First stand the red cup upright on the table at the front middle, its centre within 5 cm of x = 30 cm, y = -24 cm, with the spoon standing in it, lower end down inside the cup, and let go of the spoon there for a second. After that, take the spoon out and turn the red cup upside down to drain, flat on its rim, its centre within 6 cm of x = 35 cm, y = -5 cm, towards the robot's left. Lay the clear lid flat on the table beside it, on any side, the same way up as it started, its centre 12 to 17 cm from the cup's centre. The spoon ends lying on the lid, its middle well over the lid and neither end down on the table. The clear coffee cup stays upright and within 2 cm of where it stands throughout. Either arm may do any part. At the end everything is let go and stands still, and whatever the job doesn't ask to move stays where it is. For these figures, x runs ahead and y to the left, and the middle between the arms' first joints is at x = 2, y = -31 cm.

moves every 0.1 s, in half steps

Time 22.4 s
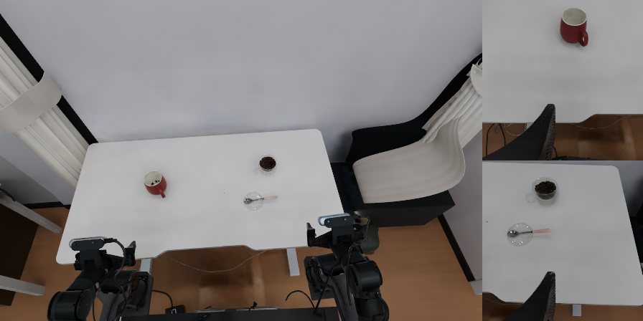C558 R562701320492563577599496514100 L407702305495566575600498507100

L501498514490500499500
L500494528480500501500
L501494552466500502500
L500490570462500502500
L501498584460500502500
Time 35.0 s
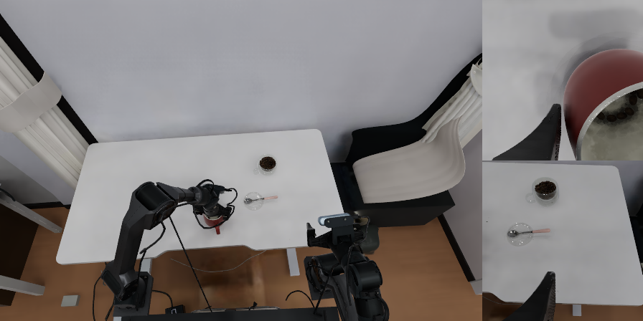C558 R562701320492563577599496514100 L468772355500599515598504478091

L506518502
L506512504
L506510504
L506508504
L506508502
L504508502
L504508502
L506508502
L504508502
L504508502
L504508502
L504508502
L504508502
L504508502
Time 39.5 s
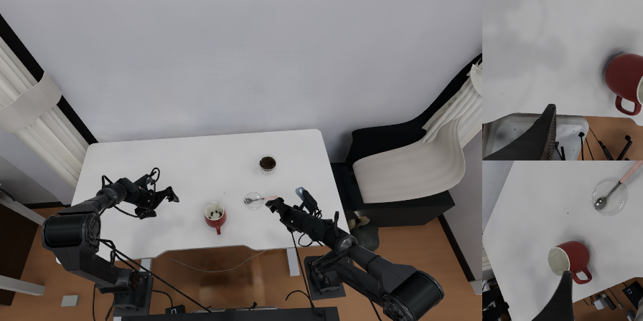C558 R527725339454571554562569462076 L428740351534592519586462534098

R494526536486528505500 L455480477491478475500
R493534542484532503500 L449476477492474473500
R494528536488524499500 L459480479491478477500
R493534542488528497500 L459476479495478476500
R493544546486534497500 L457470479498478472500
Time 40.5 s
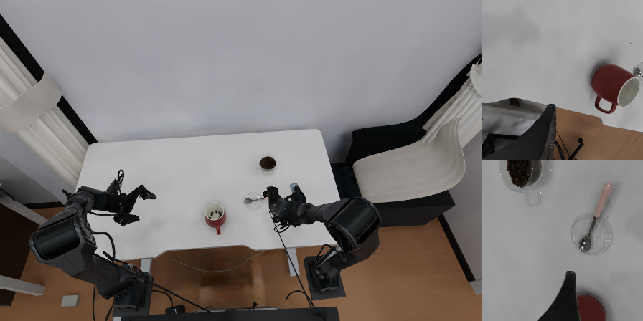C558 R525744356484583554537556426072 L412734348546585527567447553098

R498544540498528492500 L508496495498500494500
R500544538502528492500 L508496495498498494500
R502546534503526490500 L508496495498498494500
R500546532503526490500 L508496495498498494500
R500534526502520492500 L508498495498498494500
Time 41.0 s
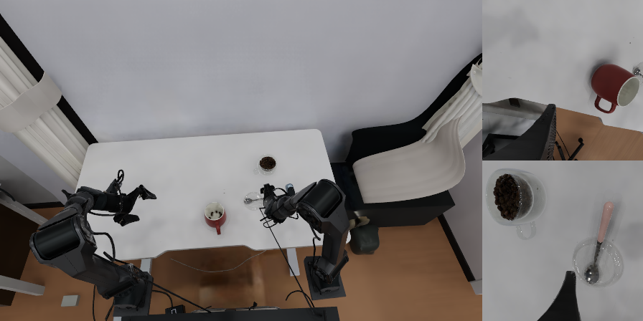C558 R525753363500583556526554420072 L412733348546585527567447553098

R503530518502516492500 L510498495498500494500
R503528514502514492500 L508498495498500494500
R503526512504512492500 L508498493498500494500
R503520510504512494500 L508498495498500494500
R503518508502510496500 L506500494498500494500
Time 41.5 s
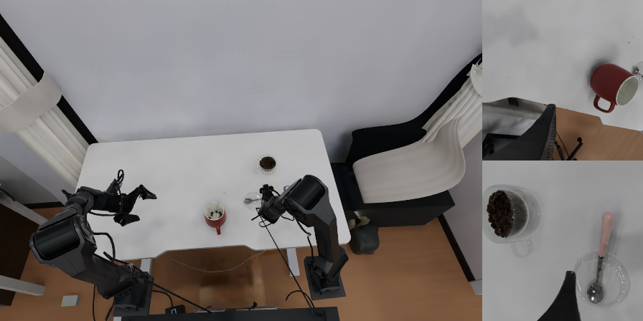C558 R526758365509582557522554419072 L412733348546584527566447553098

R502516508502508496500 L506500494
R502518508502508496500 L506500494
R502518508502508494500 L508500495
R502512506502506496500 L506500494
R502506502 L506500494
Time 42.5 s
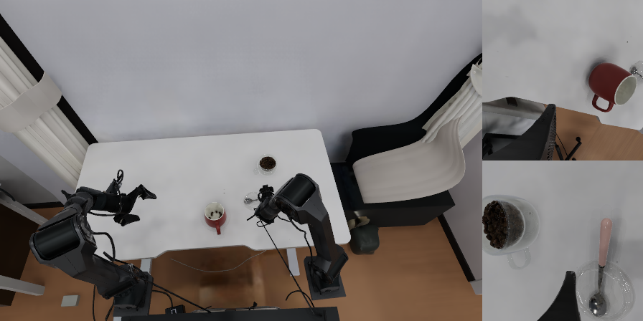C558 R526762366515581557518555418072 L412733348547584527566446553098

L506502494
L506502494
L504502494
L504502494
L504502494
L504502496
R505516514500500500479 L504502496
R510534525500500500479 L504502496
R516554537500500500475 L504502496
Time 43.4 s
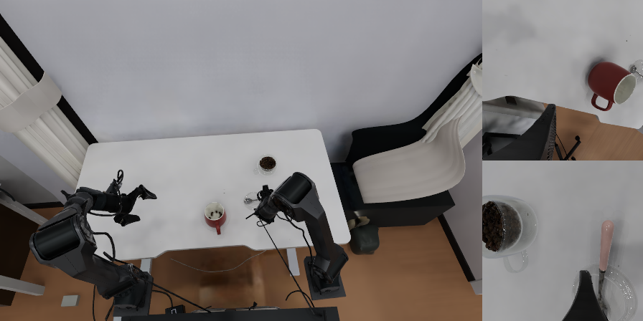C558 R527765368515581557519554418048 L412733348548584527565446553098

R517564545500500500485 L502502496
R513560545502498500492 L502502496
R510550541 L502502498
R508538533 L502502498
R506530528 L502502498
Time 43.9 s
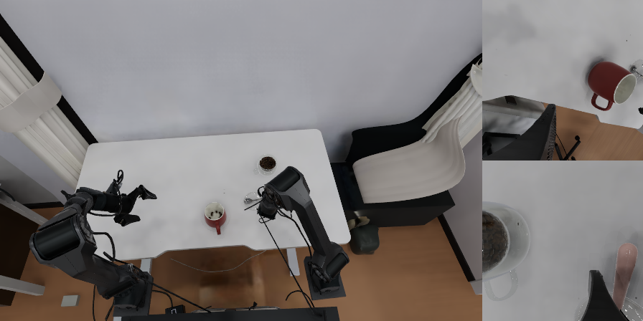C558 R529777375515581557519554418037 L412733348548584527565446553098

R505518518 L502502498
R503508510 L502502498
R502500504 L502502498
hold
R502500502500500500464
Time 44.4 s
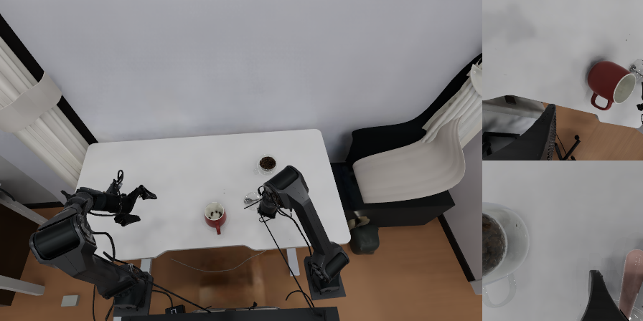C558 R529778377515581557519555418029 L413733347548583527565445553098

R502498502500500500464
R502498502500500500479
R504500502500500500491
R504500502500500500491
R504498502500500500491
R510494503500500496491
R518488503501500490491
R524482503499500486491
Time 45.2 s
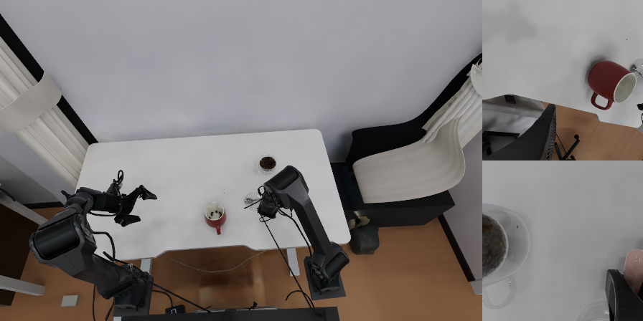C558 R530778377517580557520554418010 L413733347548583527565445553098

R526478502499500482491
R526472502499500482491
R524468503501498482491
R520454505503498482491
R516440505503500482491
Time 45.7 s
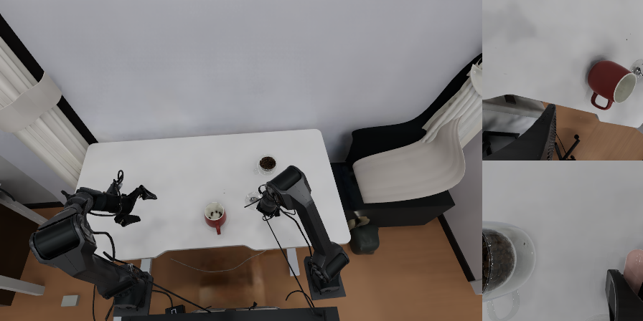C558 R535773377526578557526551418010 L413733347548583527565445553098

R510428501501500482491
R506422496499500484491
R502444498499498490491
R500468500
R500486502
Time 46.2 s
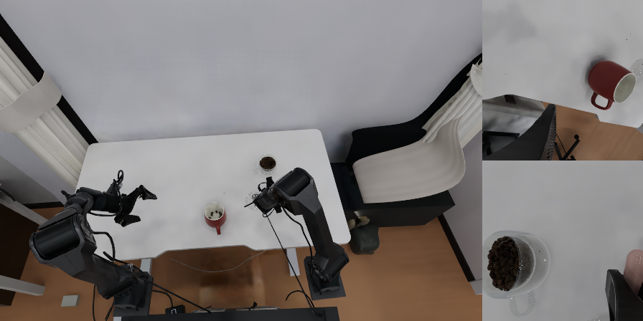C558 R536763377532576557530549418010 L413733347548583527565445553098

R500490502
R498490502
R498490502
R498490504
R498490504
R500490504
R500490504
R498490504
R498490504
R500488504
R482476507504490496491
R465464512506482494491
R443446517511470489491
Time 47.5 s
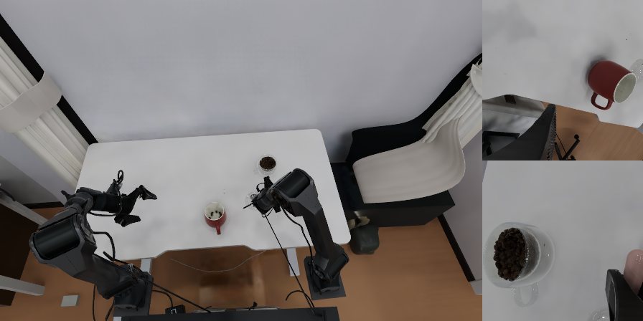C558 R533761377531574559536549420010 L413733347548583527565445553098

R429436520513462487491
R421428517515458485491
R419424513515458483491
R417420509515458483491
R415418507517458481491
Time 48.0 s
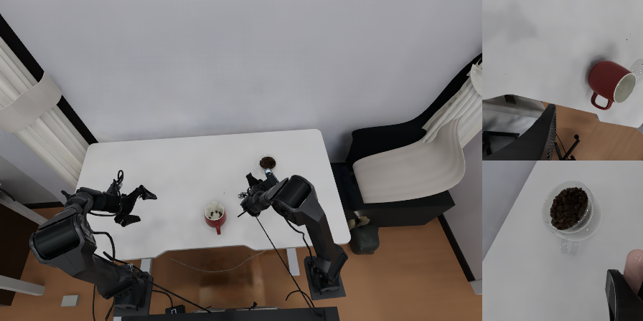C558 R517749380519566573561550439010 L413733347548583527565445553098

R414416501517460481491
R414414497517460481491
R414420491517460479491
R417426485517462477491
R417438481518462475491
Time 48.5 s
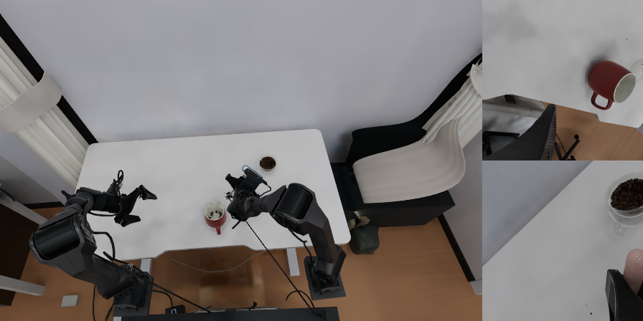C558 R499736378505556583581545464010 L413733347548583527565445553098

R421448479516464475491
R447462485511476483491
R453474485509478481491
R457482485509480481491
R459488485507482480491
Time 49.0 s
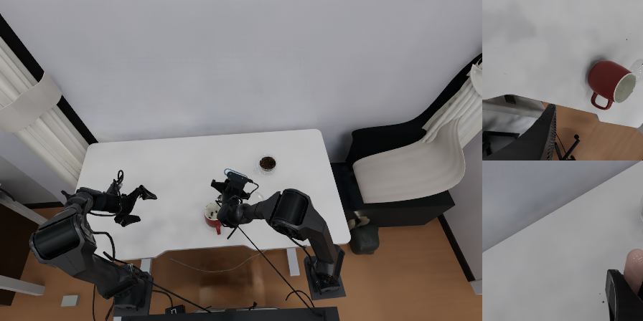C558 R488730374497550587592536482010 L413733347548583527565445553098

R469492488505486484491
R475494490505488486491
R479494491505490488491
R481494491505490488491
R483494491505490490491
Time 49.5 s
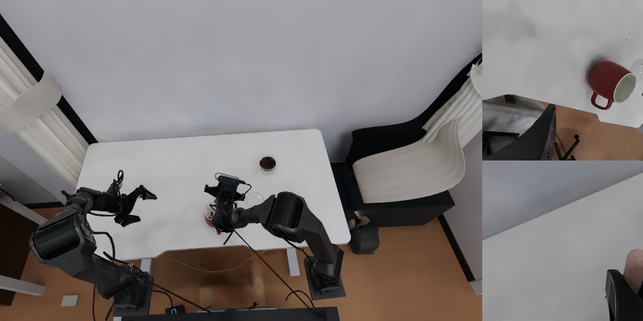C558 R482730372494548587595529490010 L413733347548583527565445553098

R482494493505492490491
R482494493505492490491
R482494495505492490491
R488494495502494492491
R494494500502496496491
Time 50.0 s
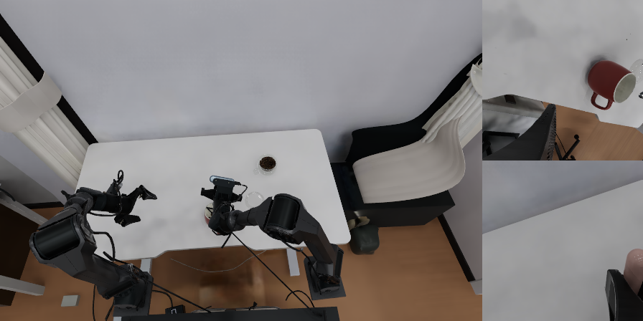C558 R479730370493547588597525495010 L413733347548583527565445553098

R498496500
R498496502
R498496502
R498496502
R498494502
R498494502
R498494502
R498494502
R498494502
R498494502
R498494502
R498496502
R496526498
R492556496
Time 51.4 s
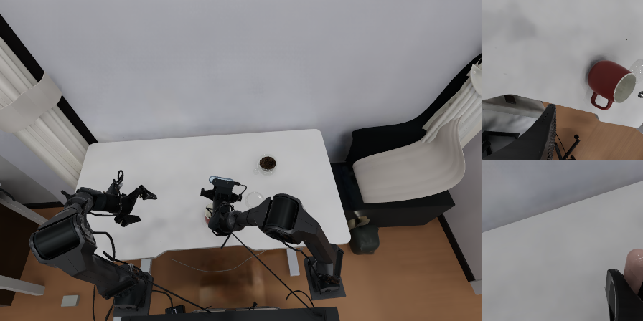C558 R479732370493547588597523496010 L413733347548583527565445553098

R492554496
R493564492
R491564491
R491568489
R493554492
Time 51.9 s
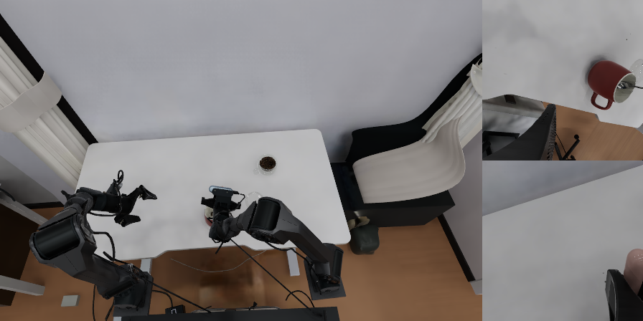C558 R478745369493547588597522496010 L413733347548583527565445553099

R492542494
R494534496
R494532496
R496528494
R496522496
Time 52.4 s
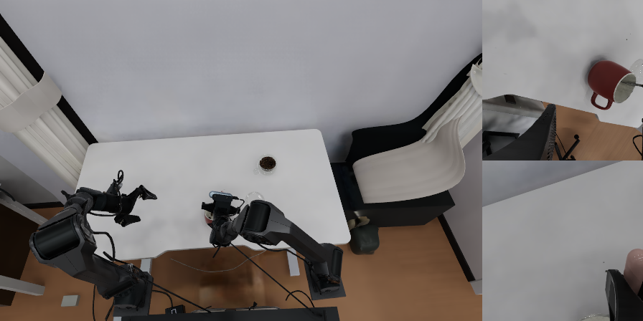C558 R477752367493547588597523496010 L413733347548583527565445553099

R496518496
R496518498
R498518496
R498518496
R498510498
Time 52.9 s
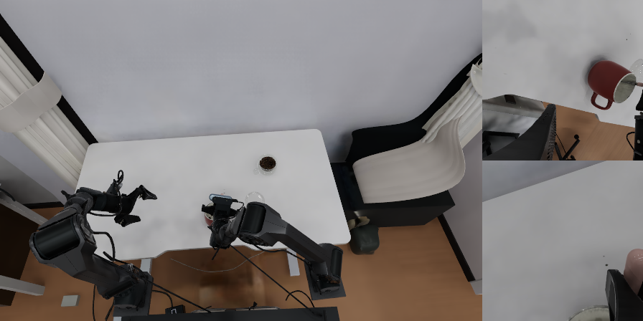C558 R477756367493547588597523496010 L413733347548583527565445553099

R498506500
hold
hold
hold
hold
R500500500500500500532
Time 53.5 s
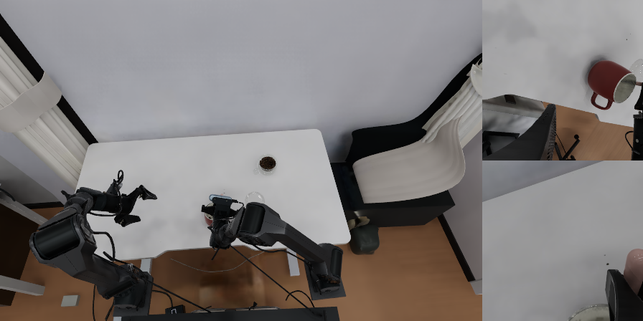C558 R477757367493547588597523496013 L413733347548583527565445553099

R502500500500500500531
R500500500500500500523
hold
hold
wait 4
R501478484
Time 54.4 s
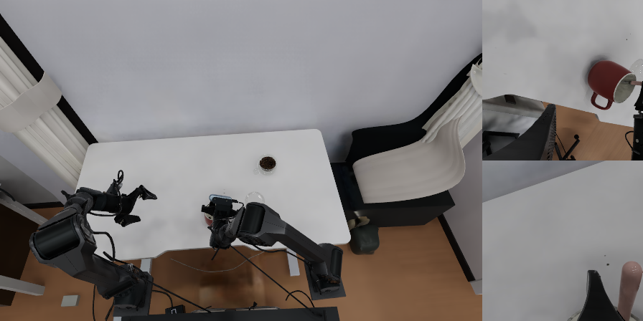C558 R476756367492546588597523496040 L413733347548583527565445553099

R502456468
R516432461498492496508
R534420462495486492508
R553446483489476485517
R560476500485468483513
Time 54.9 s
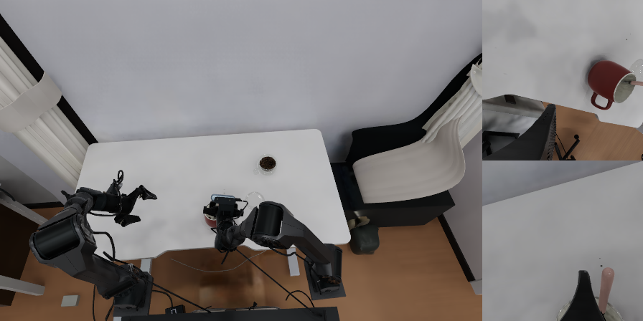C558 R481744361486549586598520504056 L413733347548583527565445553099

R566506510479464479520
R567518512477462479514
R569528512475464478521
R573536511473466476515
R571546510471468476516
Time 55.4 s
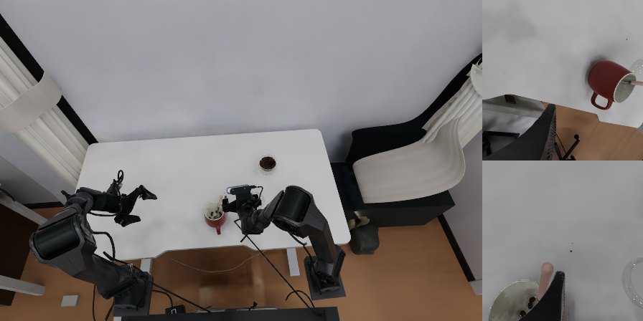C558 R495748365476564573597509524089 L413733347548583527565445553099

R570554508469472476509
R548540503477478483505
R544544501479482483500
R542546501479484483500
R544550501479486483500
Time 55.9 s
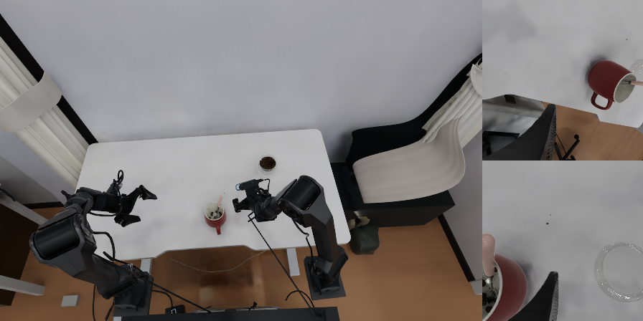C558 R505756368476577559594502535096 L413733347548583527565445553099

R534542498483490487500
R526534498485492489500
R522528497487494491500
R524526497487494491500
R522524497489494491500
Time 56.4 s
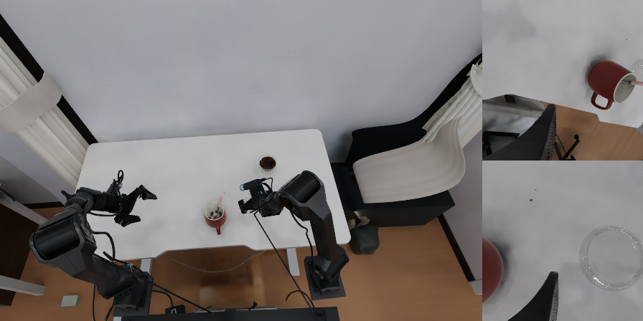C558 R510762368478583551592500539096 L413733347548583527565445553099

R520520497490494493500
R518520497490494493500
R516518495490496493500
R516518495490498493500
R514516495492498496500
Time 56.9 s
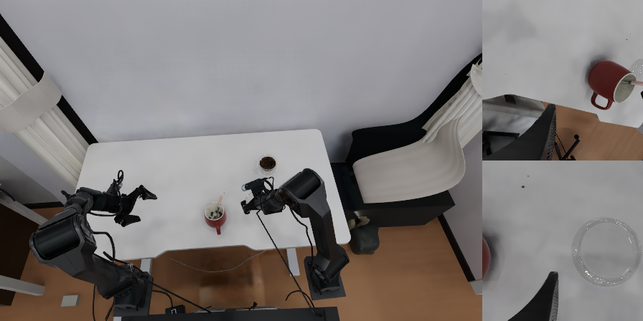C558 R512765368480586548591498542096 L413733347548583527565445553099

R512512497494498496500
R508508497
R506506496
R506506494
R506506494
R506506494
R506506494
R506506494
R504504496
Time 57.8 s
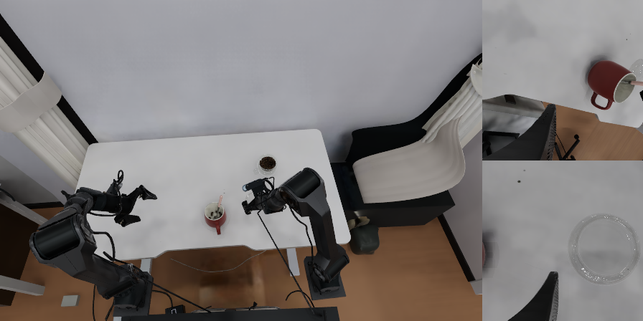C558 R513766368480586546591498542096 L413733347548583527565445553099

R502502496
hold
hold
hold
R499520512
R496540526
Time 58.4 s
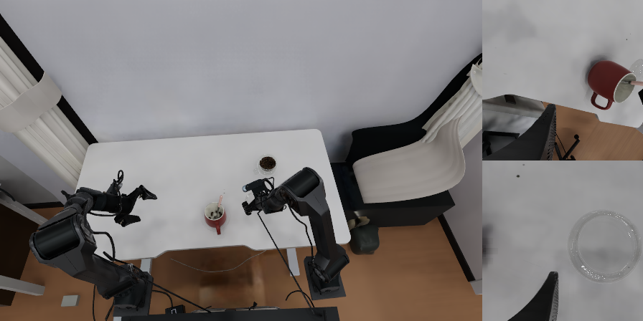C558 R514768368481587545590498543096 L413733347548583527565445553099

R492558536
R487564543
R485556541504502504500
R486546535504502504500
R486532529504502504500
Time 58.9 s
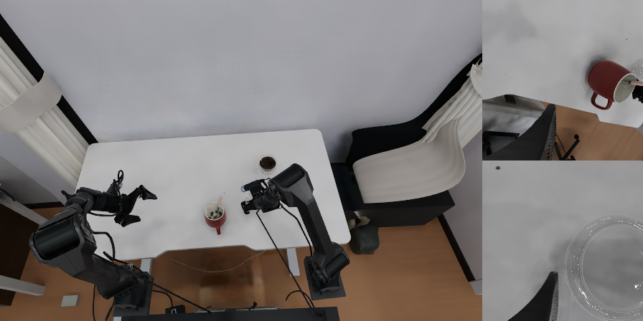C558 R512781374481588544590498543096 L413733347548583527565445553099

R488526525
R491514517
R495504512
R498498508504502502495
R498496508504502502495
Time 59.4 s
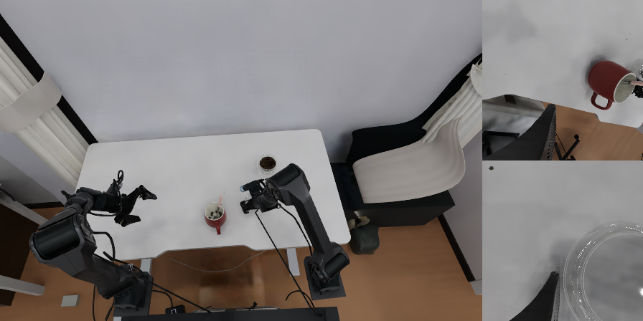C558 R511784376481588544590498543093 L413733347548583527565445553099

R498496508504502502490
R498496508504502502490
R496496508504502502495
R498496508504502502495
R498470508504502502495
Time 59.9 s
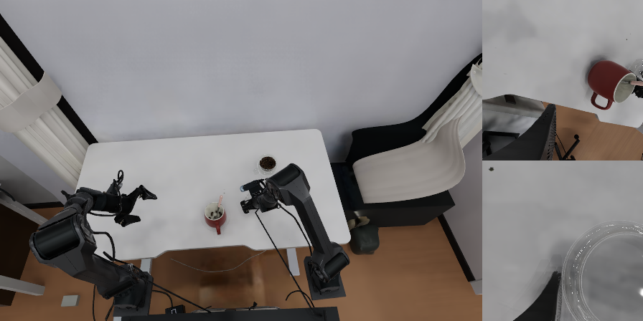C558 R511783376481588544590498543091 L413733347548583527565445553099

R499444510504502500505
R500414506
R500398500502502502500
R500428494
R500462494
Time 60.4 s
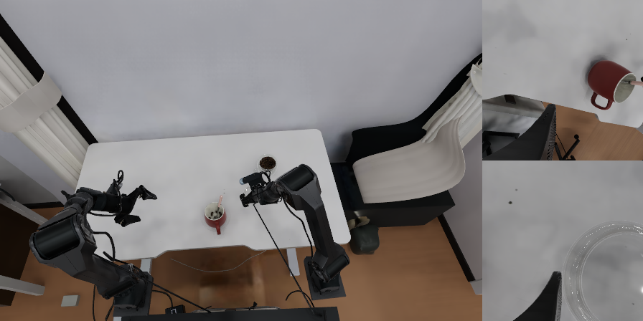C558 R511770378481587546591498542091 L413733347548583527565445553099

R500486494
R500492496
R500490498
R498490498
R498490498
R498490498
R498490500
R500490500
R498490500
R498490500
R498490500
R475476509504494504500
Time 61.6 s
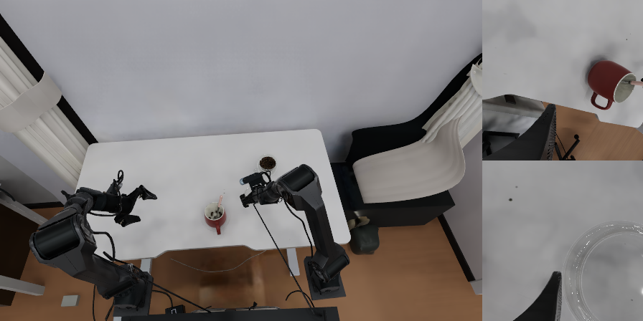C558 R511770377481587545591498542091 L413733347548583527565445553099

R453460517505488508500
R424436529509480513500
R401418538513476515500
R400422534511474513500
R406430528509476511500
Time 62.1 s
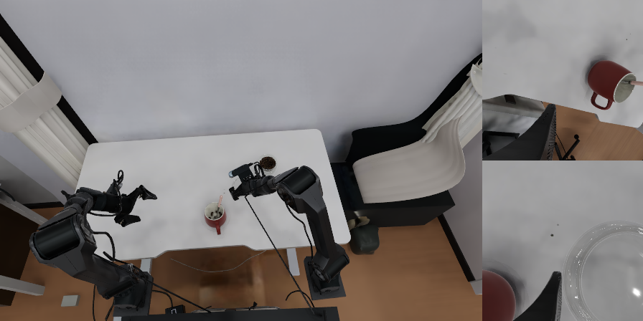C558 R497760383469584545585502553091 L413733347548583527565445553099

R417442521508476506500
R415456519508476504500
R411470519506474502500
R411484517504474500500
R413504511500474496500
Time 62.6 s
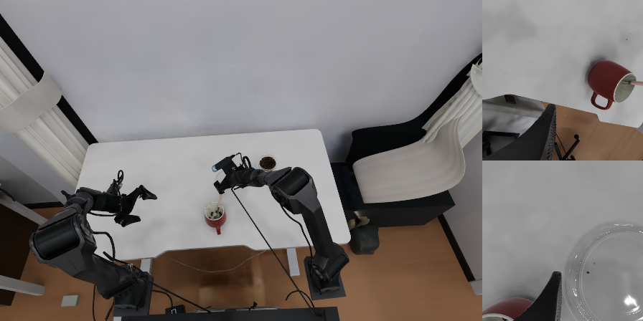C558 R479754387460582542575503566091 L413733347548583527565445553099

R413518509500472494500
R417524507498474494500
R420532505498476494500
R422538503498474494500
R424540501500474492500
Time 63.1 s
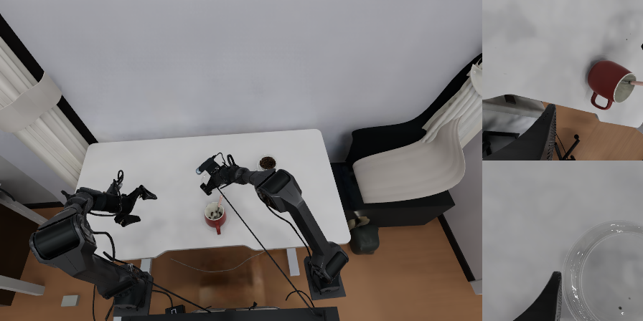C558 R464762389457584533563502578091 L413733347548583527565445553099

R428548496500474492500
R432552494500476492500
R440550492500478492500
R456548493500484494500
R472540496502490498500
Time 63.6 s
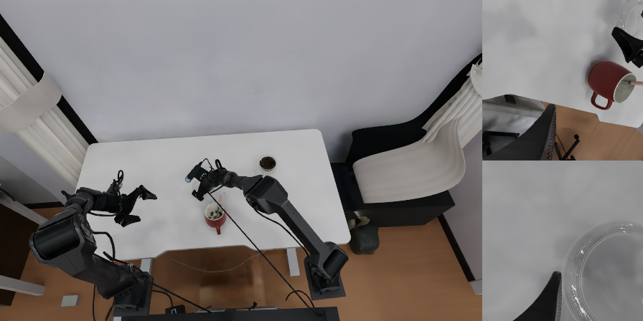C558 R453774388458587526552500586091 L413733347548583527565445553099

R480534499502494500500
R484522501
R484514503
R486506503
R486504503
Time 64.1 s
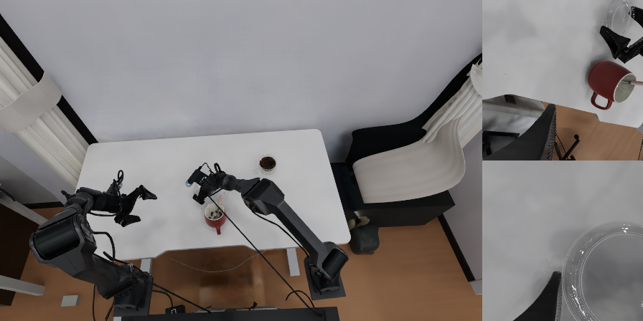C558 R453782388459588524549499587091 L413733347548583527565445553099

R486504503
R484504505504500504500
R484504505504500504500
R486504503
R490502501
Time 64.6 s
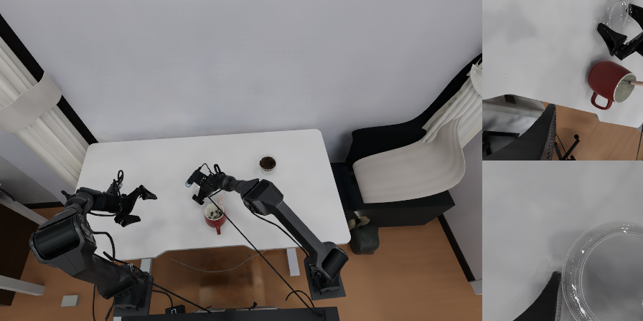C558 R452783389458587525549499587091 L413733347548583527565445553099

R492502498
R494502498
R494502498
R494502498
R494502498
R494502498
R494502496
R496502496
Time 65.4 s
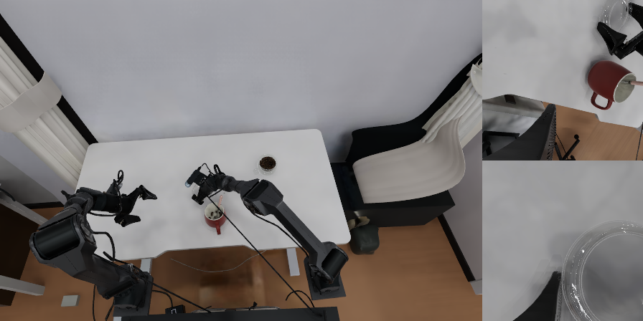C558 R451783389457587525549499587091 L413733347548583527565445553099

R498502496
R498502496
R498502496
R500502496
R498502496
R498504496
R500502496
R500502496
R500504496
R500502496
R500502496500500500514
R500504496500500500510
R500502496500500500507
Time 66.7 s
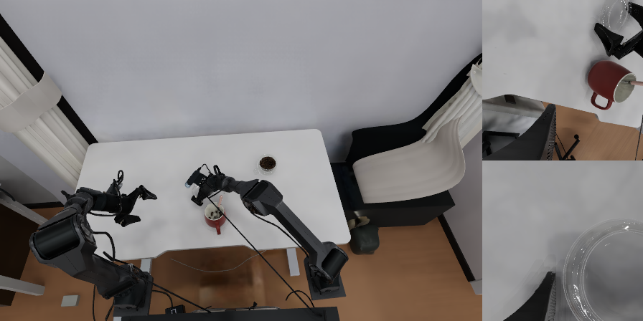C558 R451784388457587525549499587099 L413733347548583527565445553099

hold
R498496500
R498496500
R498496500
R498496500
R506466496
R512436493
R513396483500508508500
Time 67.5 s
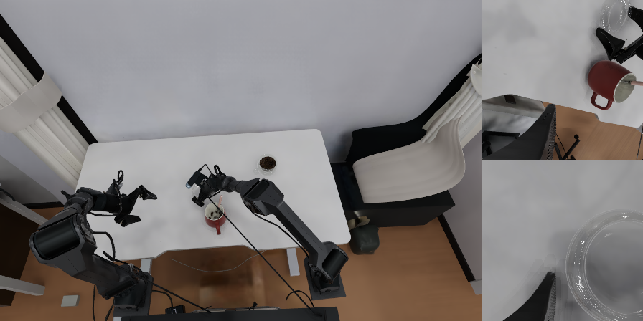C558 R453781386458588524549499587099 L413733347548583527565445553099

R507366478501514518500
R504358474502526528495
R502362470502532532495
R508374468500538534494
R514382467500540536500
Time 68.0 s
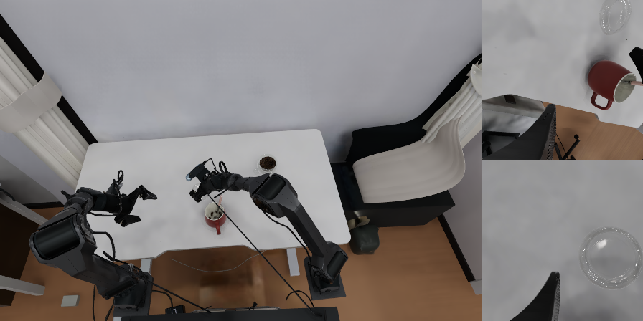C558 R455756380450580533563508577093 L413733347548583527565445553099

R522394465500542536494
R528404466500542534495
R532420464498542532494
R534432462498544532500
R537450460498544530493
